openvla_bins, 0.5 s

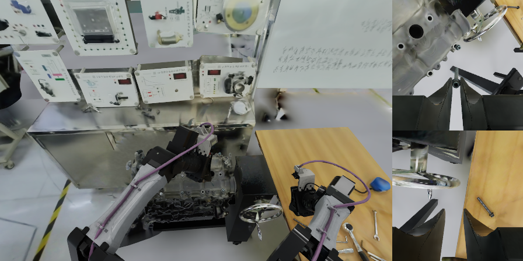R 374 290 763, -15 15 98, 98 -11 16, 23. L 42 162 696, 64 24 73, 71 21 -68, 9. Camera 888, -1 -70 -72

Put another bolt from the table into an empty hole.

153 151 145 95 101 69 71 124 143 131 157 104 152 0
